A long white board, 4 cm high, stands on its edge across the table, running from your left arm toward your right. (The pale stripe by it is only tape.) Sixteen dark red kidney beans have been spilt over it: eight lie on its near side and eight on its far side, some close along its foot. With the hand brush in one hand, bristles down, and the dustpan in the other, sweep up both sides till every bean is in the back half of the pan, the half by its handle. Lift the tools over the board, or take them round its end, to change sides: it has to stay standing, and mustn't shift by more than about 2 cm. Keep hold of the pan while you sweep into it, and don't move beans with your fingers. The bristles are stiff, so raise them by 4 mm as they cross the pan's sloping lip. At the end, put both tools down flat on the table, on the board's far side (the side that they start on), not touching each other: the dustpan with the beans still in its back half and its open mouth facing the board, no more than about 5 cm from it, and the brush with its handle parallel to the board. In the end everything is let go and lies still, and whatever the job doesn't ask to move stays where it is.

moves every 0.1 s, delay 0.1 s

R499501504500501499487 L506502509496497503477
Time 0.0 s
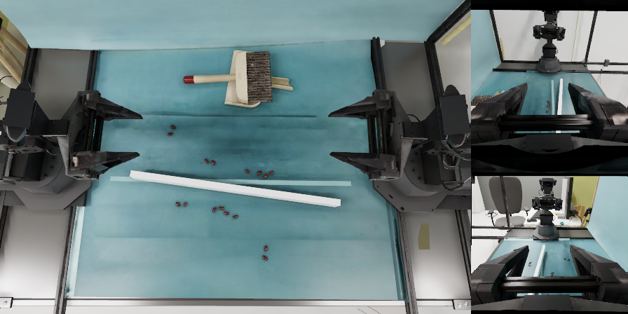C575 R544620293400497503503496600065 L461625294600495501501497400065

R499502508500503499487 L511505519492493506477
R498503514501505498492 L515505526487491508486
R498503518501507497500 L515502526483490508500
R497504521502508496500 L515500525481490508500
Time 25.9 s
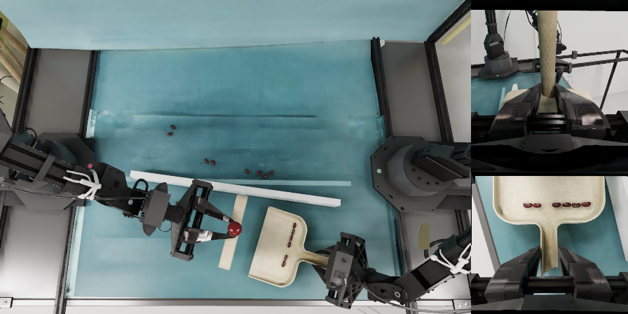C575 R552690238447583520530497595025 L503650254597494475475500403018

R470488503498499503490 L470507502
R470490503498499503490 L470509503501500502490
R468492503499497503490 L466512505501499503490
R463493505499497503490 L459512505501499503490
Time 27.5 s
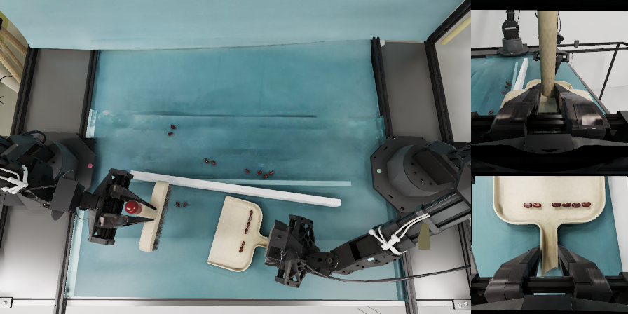C575 R527696246452586515527499596025 L461659262598496482482498402018

R494501497 L493526500503500504490
R495503498 L495525500503501504490
R498504499 L496523500503501503490
R500506500500500499490 L496522500503501503490
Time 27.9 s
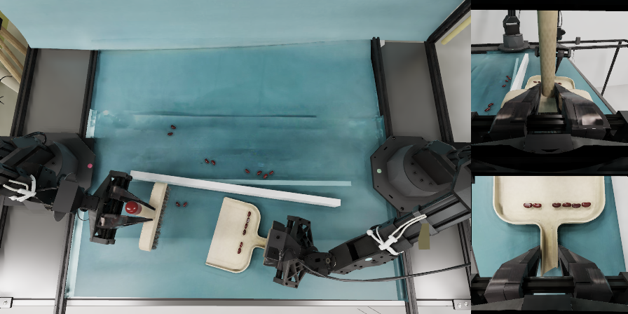C575 R526696245451586514526500596025 L460664262598497483483498402018

R501507501 L497520500503501503490
R503509501500500498490 L497520500503501504490
R504510502500501497490 L497520500503501504490
R504510502500501497490 L497518500502501504490
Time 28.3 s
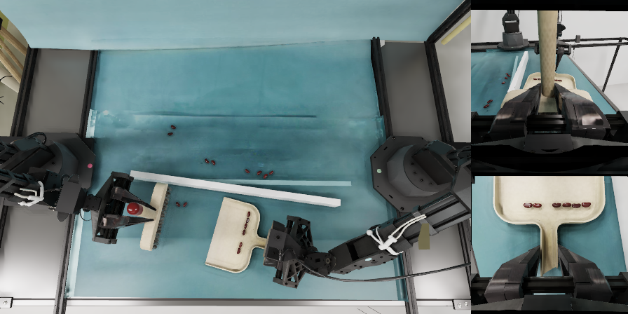C575 R525696245450586513526500596025 L459667262598497483482499402018

R504510501 L498514500502501503490
R504510502 L498513500502501503490
R504510502 L498511500502500503490
R504510502 L498511500502500503490
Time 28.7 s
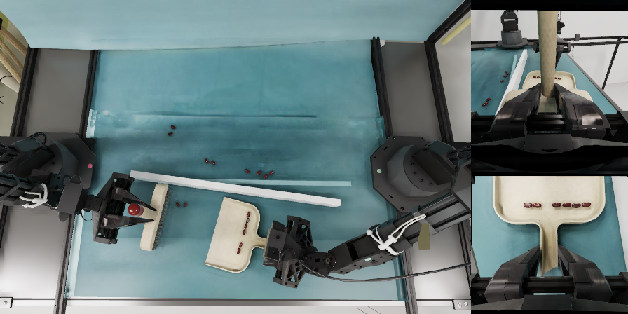C575 R525696245450586513526500596025 L459669262598497482482499402018

R504510502 L498511500502500503490
R504510502 L498511499502501503490
R504510502 L498507499
R504510502 L499504500
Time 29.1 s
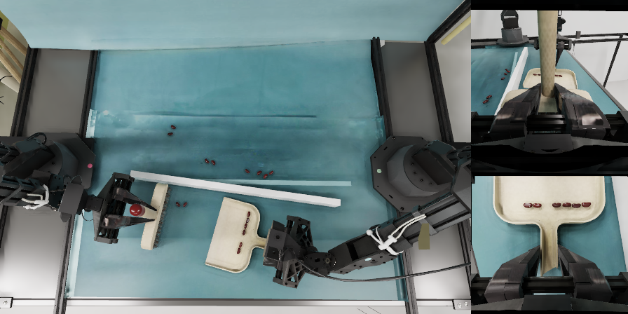C575 R525696245450586513526500596025 L459671262598499482482499402018

R504510502 L499503500
R504510501 L499502500
R504510502
R504510502
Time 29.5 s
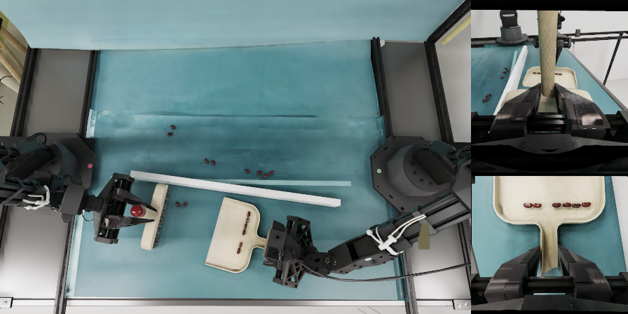C575 R525696245450586513526500596025 L459671262598500482482500402018

R504510501
R504510501
R504510501 L504502501500499499490
R504510501 L508504501500498497490
R504510502 L515503500500497495490
R504510501 L520502499499496495490
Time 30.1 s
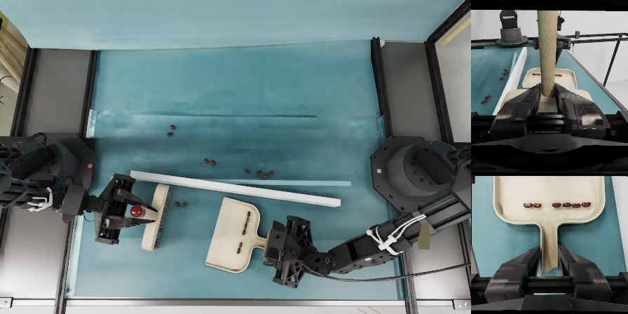C575 R525696245450586513526500596025 L460671261598497482482500402018

R504510501 L528502498499498495490
R504510501 L533502497500501495490
R504510502 L537502497500504495490
R504510501 L539502496500507495490
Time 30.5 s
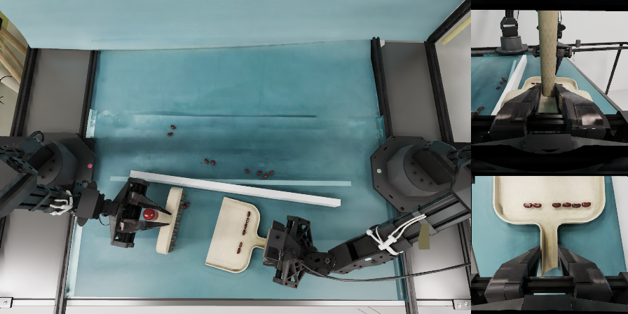C575 R525696245450586513526500596025 L469671260598490482482499402019

R504510501 L536502494500506495490
R504510501 L533502494500505496490
R504510501 L529502493500503498490
R504510501 L526502494
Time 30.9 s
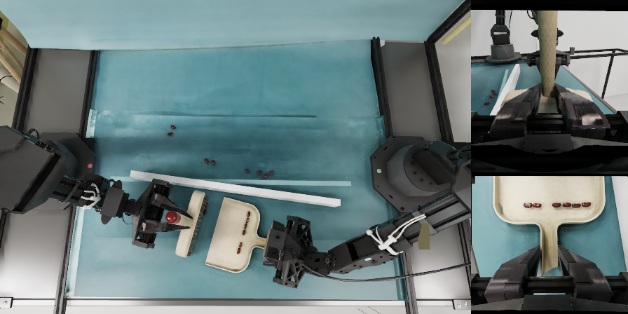C575 R525696245450586513526500596025 L480671257595484475475499403019

R504510501 L523502495
R504510501 L521501497
R504510501 L521499498
R504510501 L521497498
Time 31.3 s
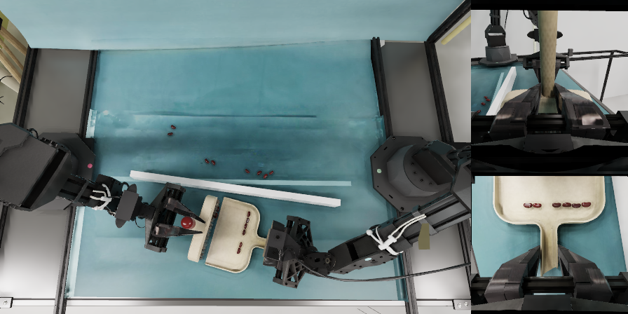C575 R525696245450586513526500596025 L487671255595483474473499404018

R504510501 L522497498
R504510501 L522497498
R504510501 L526497497
R504510501 L528498496501498502490
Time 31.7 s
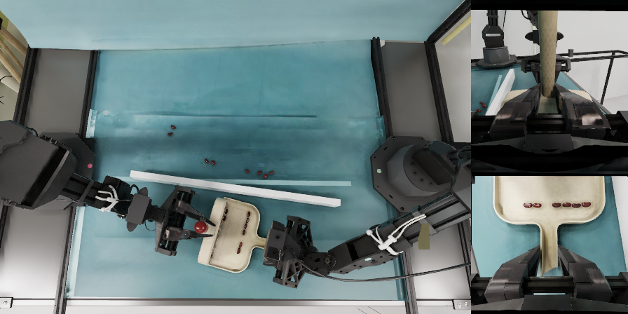C575 R525696245451586513526500596025 L493670253595483474473499404019

R504510501 L530499496502498503490
R504510501 L531499495502499504490
R504510501 L530498496502499503490
R504510501 L529497496
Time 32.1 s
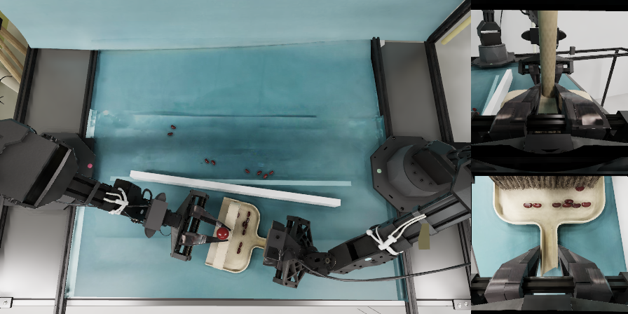C575 R525696245451586513527500596025 L502671251596488474474499404019

R504510501 L520496498
R504510501 L512496501
R504510501 L503487502
R504509501 L499479502501500498490
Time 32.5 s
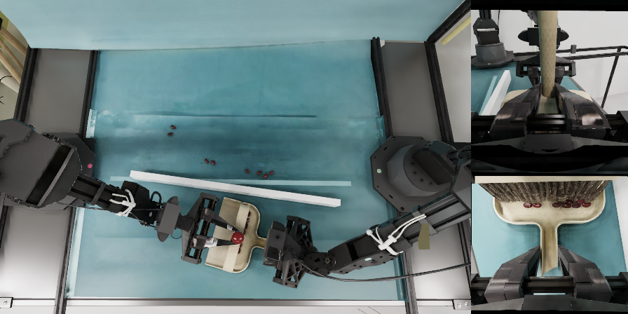C575 R525696245451586513527500596025 L506671249596490474474499403019

R504510501 L486473505
R504510502 L475470508500500497490
R504509501 L475473509499500497490
R504510502 L477477506500500497490
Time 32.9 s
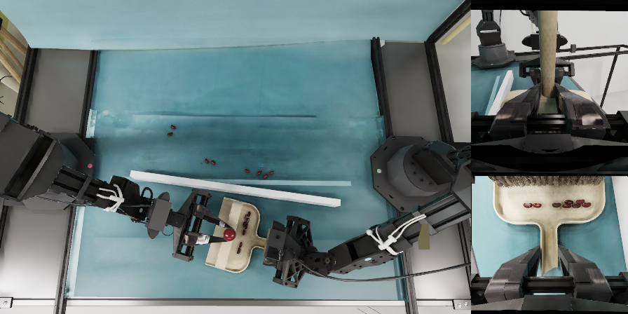C575 R525696245451586513527500596025 L501667252596491474474500403018

R504510502 L479481505500500497490
R504510502 L481483505500500497490
R504510502 L484484504499500497490
R504509502 L488486504499500497490
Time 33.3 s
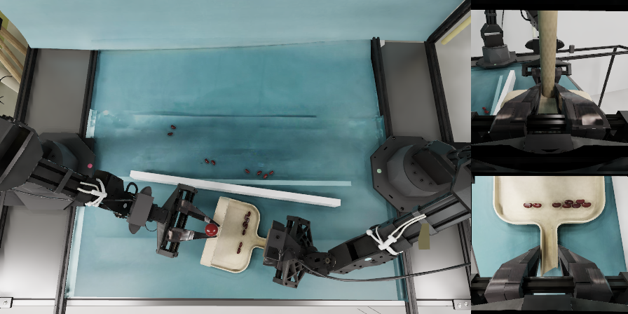C575 R525696245451586513527500596025 L494664253596491474473500404018

R504509501 L491487503500500497490
R504510502 L492488502500500497490
R504510502 L492488502
R504510502 L492488502
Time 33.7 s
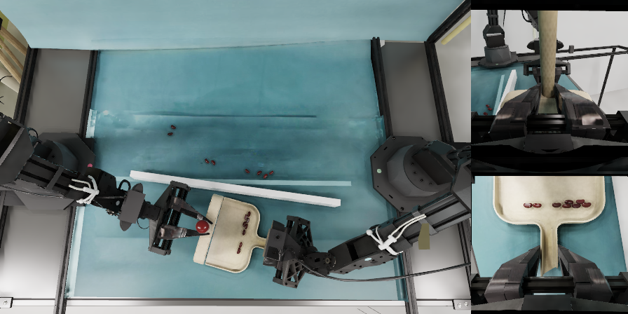C575 R525696245451586513527500596025 L490663254596491474473500404018

R504510502 L492488502
R504509502 L495489502
R504509502 L497490500
R504510502 L499490500
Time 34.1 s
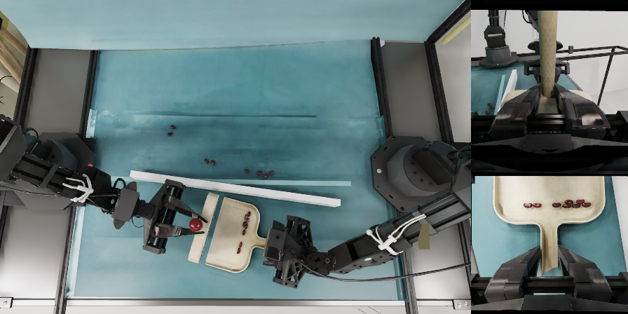C575 R525696245451586513527500596025 L488662255596491473473500404018

R504510502 L500491500
R504510502 L501492500
R504510502 L501492500
R504509502 L501493500
R504509502 L501494500
